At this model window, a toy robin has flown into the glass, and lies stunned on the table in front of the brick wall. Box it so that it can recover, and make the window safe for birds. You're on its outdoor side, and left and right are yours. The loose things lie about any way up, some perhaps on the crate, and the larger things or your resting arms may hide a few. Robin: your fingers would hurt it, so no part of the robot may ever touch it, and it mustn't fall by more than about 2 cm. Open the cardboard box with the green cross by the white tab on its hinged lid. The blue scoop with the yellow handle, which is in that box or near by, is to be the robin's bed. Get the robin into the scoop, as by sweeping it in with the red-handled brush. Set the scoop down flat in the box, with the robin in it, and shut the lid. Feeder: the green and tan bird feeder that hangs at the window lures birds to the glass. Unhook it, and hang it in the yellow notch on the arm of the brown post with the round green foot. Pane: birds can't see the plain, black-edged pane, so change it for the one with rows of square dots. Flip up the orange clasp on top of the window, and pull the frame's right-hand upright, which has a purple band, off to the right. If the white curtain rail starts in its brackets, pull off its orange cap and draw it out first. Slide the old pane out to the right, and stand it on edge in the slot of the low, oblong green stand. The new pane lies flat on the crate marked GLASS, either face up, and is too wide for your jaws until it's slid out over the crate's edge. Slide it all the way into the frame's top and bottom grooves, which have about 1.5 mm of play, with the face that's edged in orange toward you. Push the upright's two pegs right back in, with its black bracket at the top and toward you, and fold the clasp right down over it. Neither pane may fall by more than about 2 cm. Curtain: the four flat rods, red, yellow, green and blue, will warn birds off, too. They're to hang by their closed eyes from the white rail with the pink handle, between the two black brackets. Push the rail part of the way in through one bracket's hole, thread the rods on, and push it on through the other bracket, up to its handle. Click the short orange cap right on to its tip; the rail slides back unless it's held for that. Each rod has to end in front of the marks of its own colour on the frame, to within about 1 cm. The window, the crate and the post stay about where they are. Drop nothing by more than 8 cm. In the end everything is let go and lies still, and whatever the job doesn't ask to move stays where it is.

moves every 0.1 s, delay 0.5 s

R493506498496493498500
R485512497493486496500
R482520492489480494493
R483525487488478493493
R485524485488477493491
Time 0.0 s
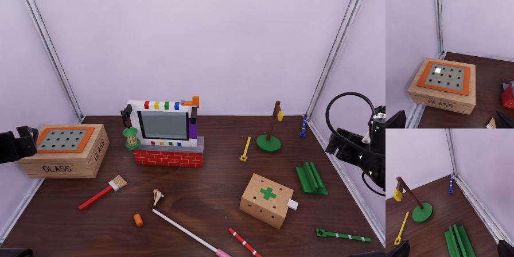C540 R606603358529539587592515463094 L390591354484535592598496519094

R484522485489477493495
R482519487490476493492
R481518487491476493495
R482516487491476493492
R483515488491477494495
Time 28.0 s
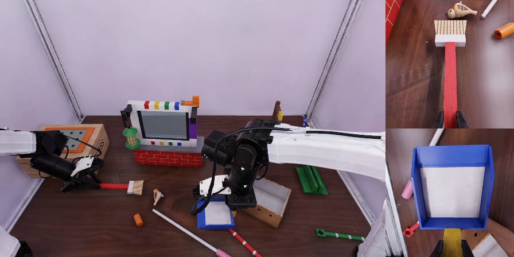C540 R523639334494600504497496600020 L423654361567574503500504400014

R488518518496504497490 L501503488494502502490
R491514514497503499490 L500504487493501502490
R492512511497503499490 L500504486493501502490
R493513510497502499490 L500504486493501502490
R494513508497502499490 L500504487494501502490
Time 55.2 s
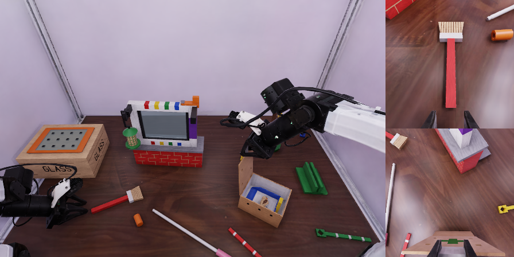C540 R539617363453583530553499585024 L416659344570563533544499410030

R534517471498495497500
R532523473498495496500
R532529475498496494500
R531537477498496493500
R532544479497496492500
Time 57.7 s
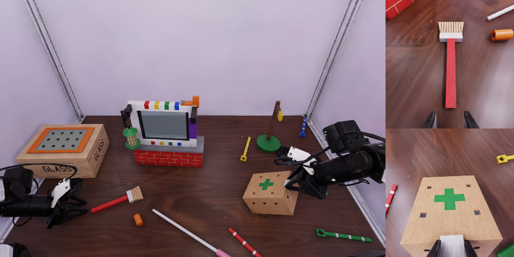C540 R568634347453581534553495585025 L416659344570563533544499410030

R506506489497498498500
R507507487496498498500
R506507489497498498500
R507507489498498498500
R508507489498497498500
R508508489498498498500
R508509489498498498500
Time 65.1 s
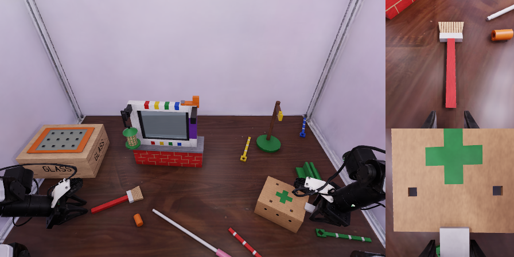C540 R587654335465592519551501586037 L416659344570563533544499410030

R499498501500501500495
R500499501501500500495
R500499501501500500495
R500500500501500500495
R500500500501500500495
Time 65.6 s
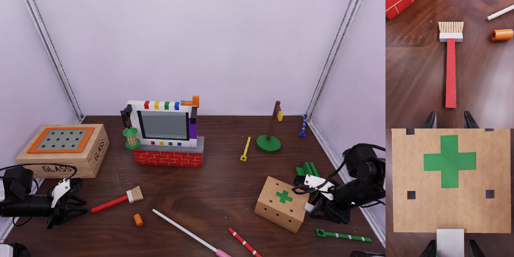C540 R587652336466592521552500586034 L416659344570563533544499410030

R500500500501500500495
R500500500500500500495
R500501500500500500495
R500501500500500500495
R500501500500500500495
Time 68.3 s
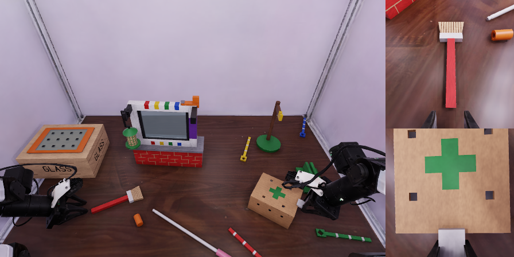C540 R581652339467592523556499583024 L416659344570563533544499410030

R490501501500497501500
R490502499500496501500
R491501499500496500500
R493501499500497501500
R496501500
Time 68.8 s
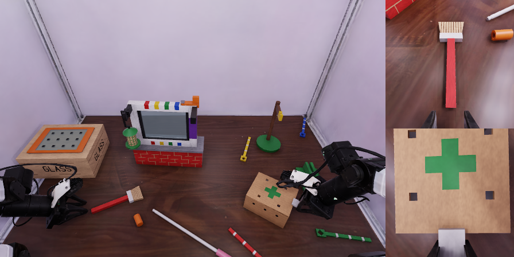C540 R578652340467592523556499583024 L416659344570563533544499410030

R497501500
R497501500
R497501500
R497501500
R497501500
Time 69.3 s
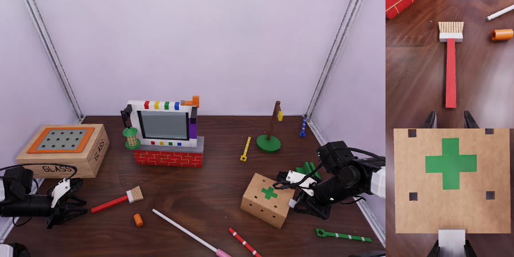C540 R576652339467592522553499585024 L416659344570563533544499410030

R497501500
R498500500
hold
hold
hold
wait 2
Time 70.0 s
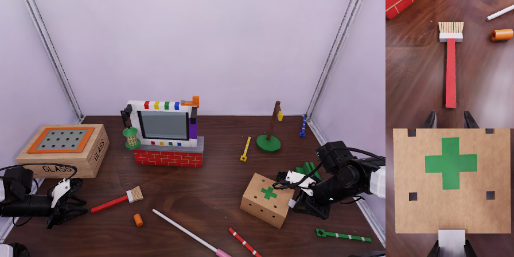C540 R575652339467592522553499585024 L416659344570563533544499410030

R501496492495500497500
R505491484489501494500
R504484485489501492500
R505478488489502491500
R504476491491503491500
R504475494492504491500
R503474497494505491500
R503473498495505491500
R502473500495505491500
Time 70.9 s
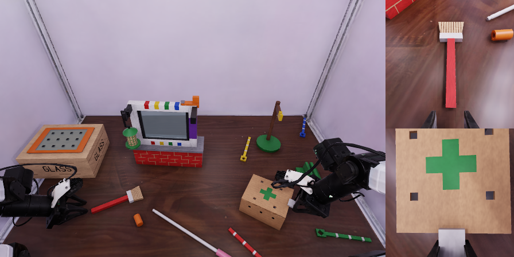C540 R574649338468593516551502586024 L416659344570563533544499410030

R501473501495505491500
R500474503495504491500
R499475503496504491500
R498475504497504491500
R497474505498504491500
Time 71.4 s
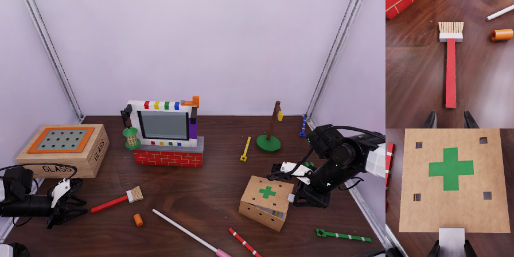C540 R572640338475596511551504586025 L416659344570563533544499410030

R497475507498504491500
R497475507498504490500
R497477508498504490500
R496477508499504490500
R496478509499504491500
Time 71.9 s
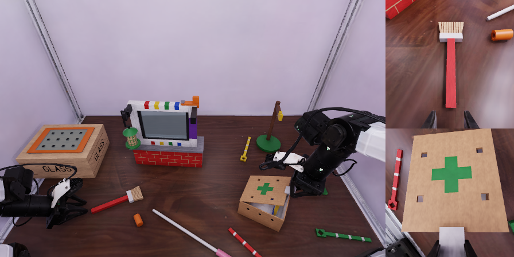C540 R569634340480598506550505586025 L416659344570563533544499410030

R495478509499504491500
R494479511500504491500
R494481511501504492500
R497483509501504493500
R500485509502504494500
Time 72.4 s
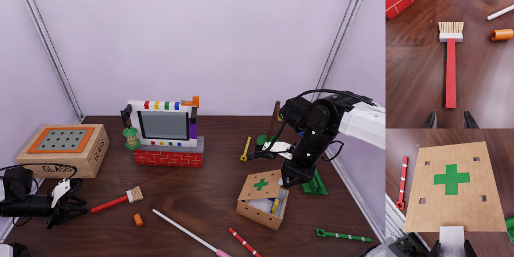C540 R563627344488599501550505586025 L416659344570563533544499410030

R501487509503503495500
R501488508504502496500
R501488509505502496500
R501488509505502496500
R500488510505502497500
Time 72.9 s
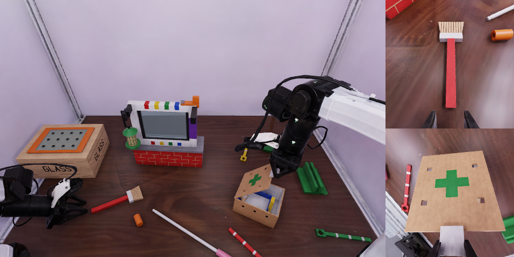C540 R557623348492600499551505586025 L416659344570563533544499410030

R500489511505502497500
R503490509505502497500
R504491507504502496500
R506492506504503496500
R506492506504503496500
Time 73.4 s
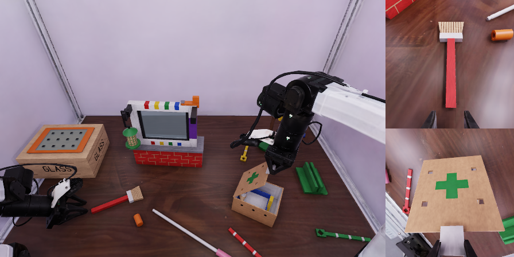C540 R554621350492600499550505586025 L416659344570563533544499410030

R507493506504503496500
R507493506504503496500
R507493505503502496500
R507495503502502496500
R507498500501501496500
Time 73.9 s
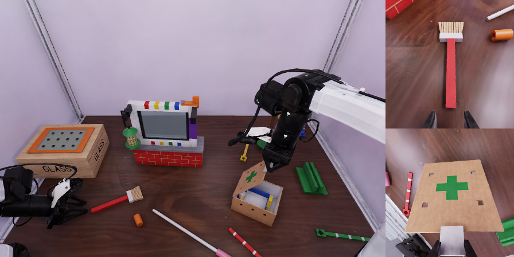C540 R553621351492600500550504587025 L416659344570563533544499410030

R506500498
R504501498
R503501497
R502501498
R502501498
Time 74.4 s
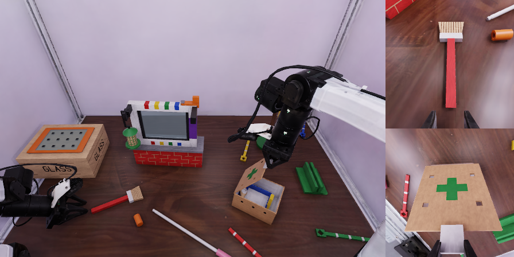C540 R554619352493600504552500586024 L416659344570563533544499410030

R501501498
R501501498
R501501498
R501501498
R501501498
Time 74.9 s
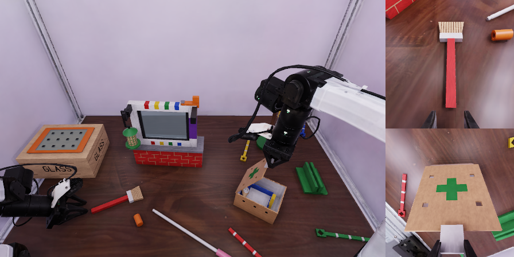C540 R554619353495600504552499585024 L416659344570563533544499410030

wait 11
R491496503501500504500
R482493507501501507500
R476490511503500509500
R471488516504500510500
R468488519505501511500
R465489522505501512500
R465490522505502512500
R463490524506502513500
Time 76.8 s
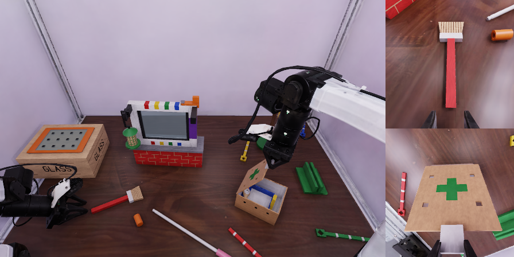C540 R554619352495600504551499586024 L416659344570563533544499410030

R462490525506502514500
R461490525507501514500
R459491527507501515500
R458493527507501514500
R457494528507501514500
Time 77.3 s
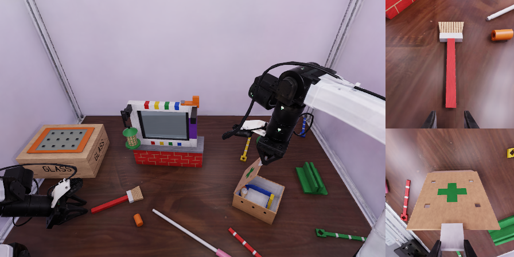C540 R549617355492600505551500586024 L416659344570563533544499410030

R459496527507501514500
R462497526506501513500
R465499524505501512500
R466500524505501511500
R467501523505501510500
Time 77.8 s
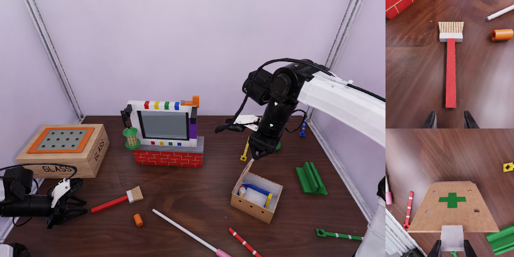C540 R543615358487599508551499586024 L416659344570563533544499410030

R470502522504501510500
R472505520503501508500
R475507518502501506500
R477507517502501505500
R480507515501501505500
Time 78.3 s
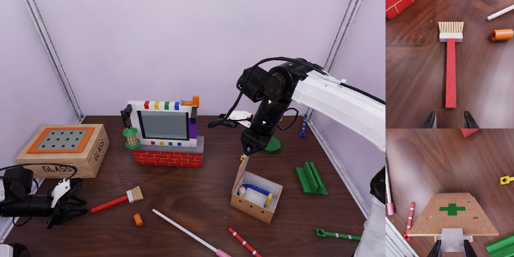C540 R538615361482598512551499586024 L416659344570563533544499410030

R482507514501501504500
R484507513501501504500
R485507512501501504500
R486507512500501504500
R488507511500501503500
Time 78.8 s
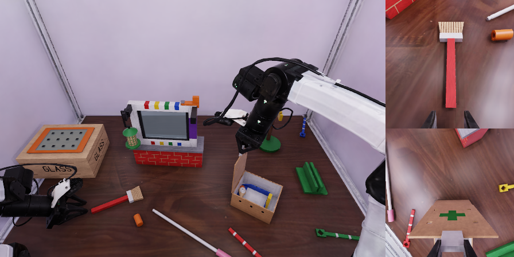C540 R535615363480597514551498586024 L416659344570563533544499410030

R491506508
R497504504
R503502501
R504502500
R504502500
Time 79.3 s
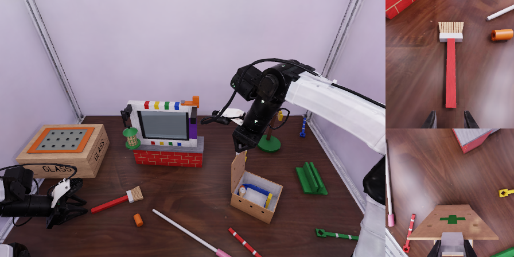C540 R531616365476596515551500586024 L416659344570563533544499410030

R504502500
R504500499499500498490
R504499499
R503499498499500499521
R503499498500500499521
R503499498500500499517
R502496497
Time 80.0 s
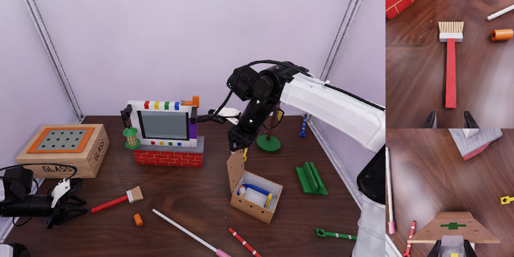C540 R530616367474596515552500586024 L416659344570563533544499410030

R502494497
R501494497
R509486495500499500500
R516478492498498499500
R514474496502497503500
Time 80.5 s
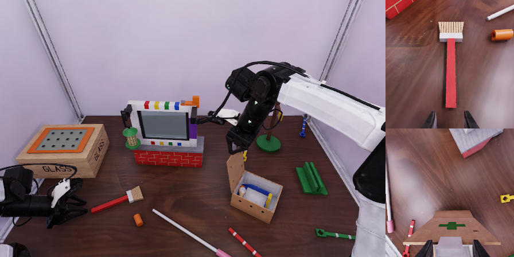C540 R530618367477596514552500586043 L416659344570563533544499410030

R509471503506495507500
R514490499505495508500
R521504494503494507500
R518509493502495506500
R517511496503496504495
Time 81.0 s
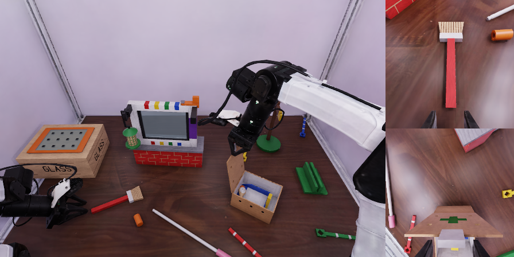C540 R533615365479597512552501586044 L416659344570563533544499410030

R515514499505497502495
R521521495504498500500
R519515498504499500500
R519515498505500499500
R519518497506500498500
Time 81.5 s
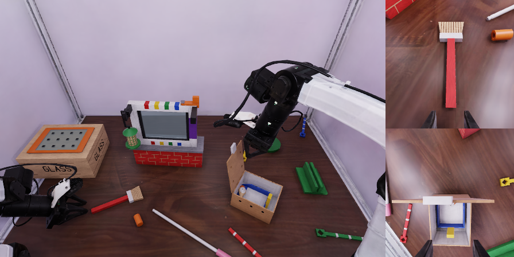C540 R542618363478597511550501586043 L416659344570563533544499410030

R522524492505500496500
R518517495505500497500
R513513497505500498500
R509510498504499499500
R508512495502499499500
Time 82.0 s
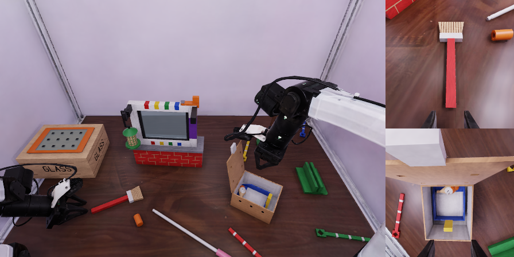C540 R551628357482598509551501586040 L416659344570563533544499410030

R507510495
R506508497502499500500
R504504499503499500500
R502502500503499501500
R501502499502499501500
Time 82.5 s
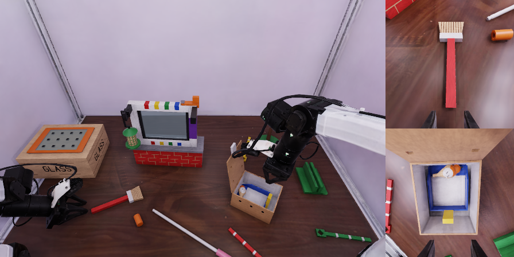C540 R557635352488599508551499586040 L416659344570563533544499410030

R501503497
R501503496501499501500
R501504495500499501500
R500502497
hold
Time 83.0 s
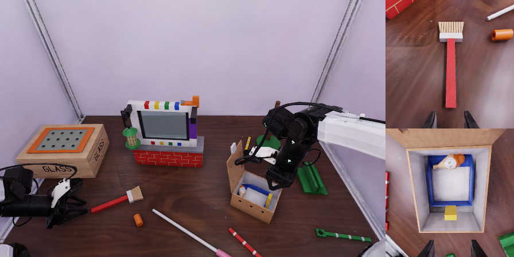C540 R559638349490599507551500586040 L416659344570563533544499410030

R498499500
R498499500
R498499500
R498499501
R498499501
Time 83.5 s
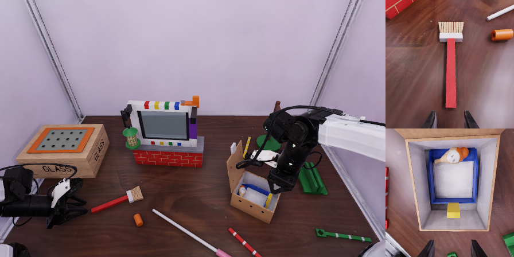C540 R560640348491599505551501586040 L416659344570563533544499410030

R498499501
R498500500
hold
hold
hold
hold
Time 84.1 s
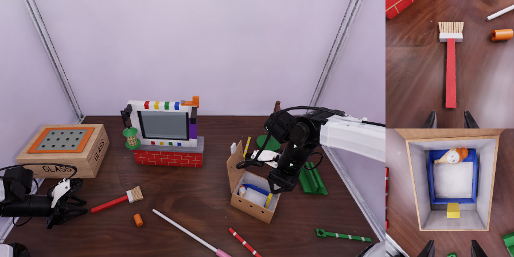C540 R560640348490599506551500586040 L416659344570563533544499410030

hold
R494512505502499501500
R489521510503499502500
R487523511504499502500
R489524509502499501500
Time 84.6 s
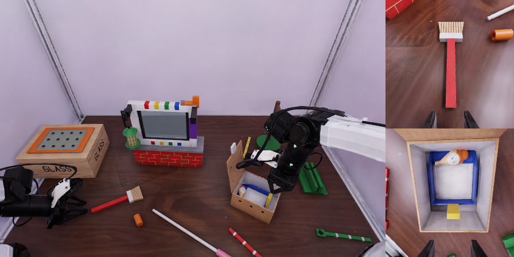C540 R560640348489599506551500586040 L416659344570563533544499410030

R491523505500499500500
R495523501498499499500
R496519499
R497516501
R497514503500501499500
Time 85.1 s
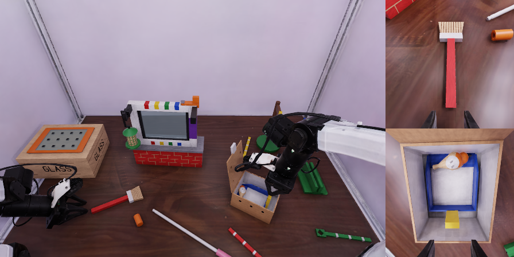C540 R558645350487599509550498587040 L416659344570563533544499410030

R498513503
R500514502
R501514500498501498500
R503514499497502498500
R502511500497502498500
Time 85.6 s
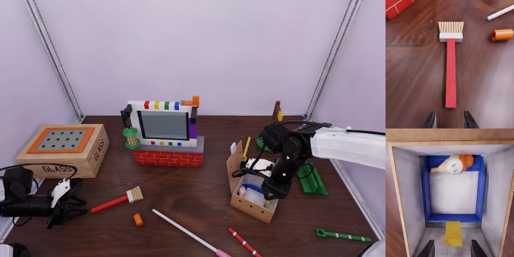C540 R557650350488599508549499587040 L416659344570563533544499410030

R502509500498502498500
R501507500
R501507500
R501506500
R501506500
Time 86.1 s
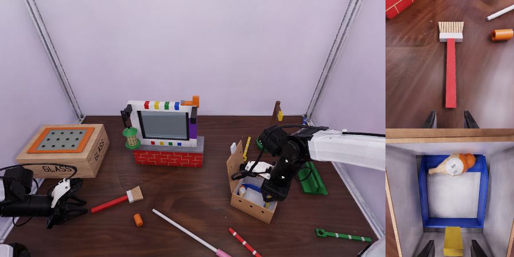C540 R558653349488599508549499587040 L416659344570563533544499410030

R501505500
R501503501
hold
R501500501500501500461
R501500501500500500461
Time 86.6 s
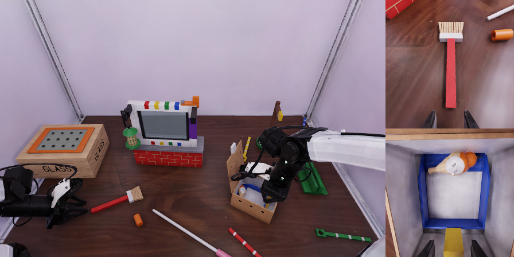C540 R558654349488599507549499587040 L416659344570563533544499410030

R501500501500500500480
R500500500500500500481
R500500500500500500481
R500500500500500500481
hold
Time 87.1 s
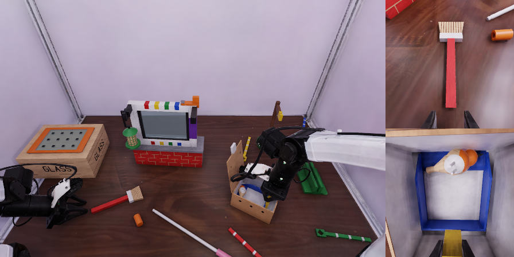C540 R558655349489599506550500586020 L416659344570563533544499410030

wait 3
R499495501503499506490
R497490503505498512490
R498488501507498514490
R499486500507498515490
R497483501508497514490
R496481502509497514490
R495481503509497514490
R495481503510497515490
R495483503509496514490
R495486502509496513490
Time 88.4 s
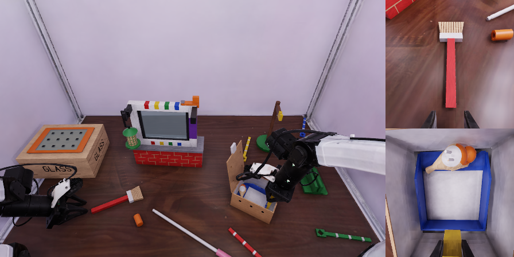C540 R560654348480597511552502586020 L416659344570563533544499410030

R496490501507496510490
R497493500506497507490
R498494501505497505490
R497493502505498505490
R496492503505498504490
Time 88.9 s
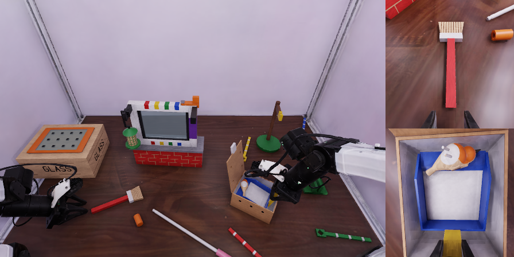C540 R560650348469594517552501585020 L416659344570563533544499410030

R496492504504498504490
R496492504504498504490
R496492504504498504490
R496493503504498504490
R496493503503498503490
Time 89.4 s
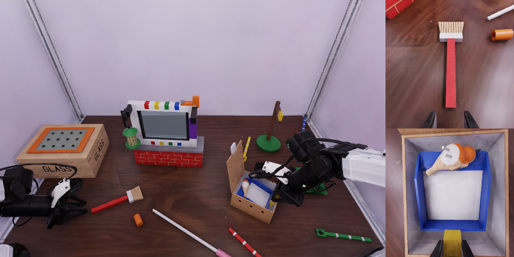C540 R561650347466592520552501586020 L416659344570563533544499410030

R497495502502498502490
R498497501
R499498501
R499498502
R499498502
R500499502
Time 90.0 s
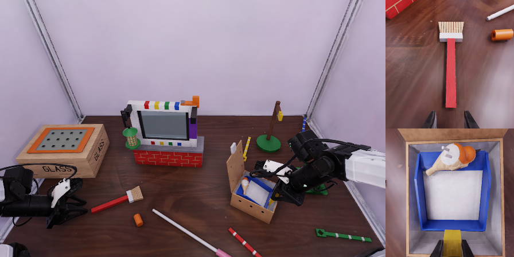C540 R561649347463591521551500586020 L416659344570563533544499410030

R500499502
R500499502
hold
R499499501
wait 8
R498497503502500503490
R497496504504499506490
R497497504505499507490
R499498501505499507490
R500501499505499507490
R501505494503499507490
R502508493502499506490
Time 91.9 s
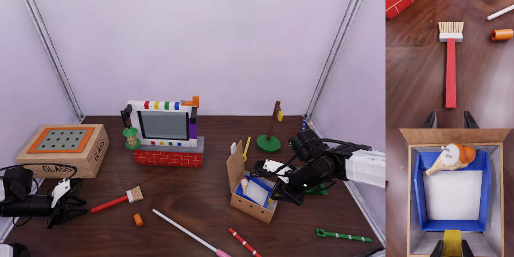C540 R560648348461589522550500587020 L416659344570563533544499410030

R501508492502498506490
R503509492501499505490
R505510491500499504490
R505510491
R503509491
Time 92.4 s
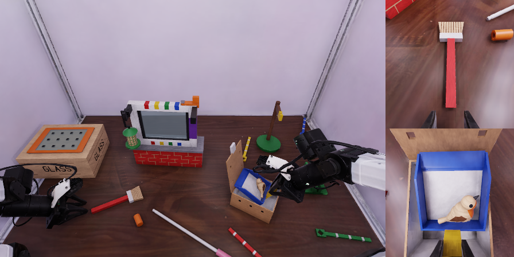C540 R559646350455585529551497586020 L416659344570563533544499410030

R501508491
R501508491
R502508491
R502508491
R502507492
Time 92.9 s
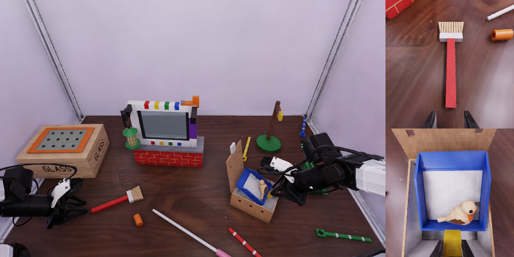C540 R560647350452582531551498586020 L416659344570563533544499410030

R501504496
R500502498
hold
hold
hold
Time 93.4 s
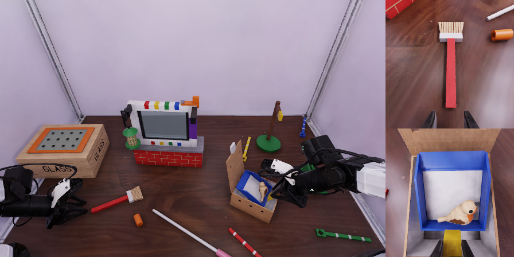C540 R561648348451582530551499586020 L416659344570563533544499410030

hold
R502501500496502495490
R503502498492503490490
R503502499491503487490
R503500501492503486490
R504498503494503487490
R505498503494503487490
R505499503494503487490
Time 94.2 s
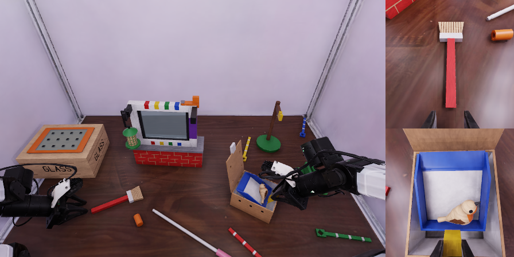C540 R561650347452583528550500586020 L416659344570563533544499410030

R504501502493503487490
R504502501494503487490
R504502501494503487490
R503502501494503487490
R503502502494503487490
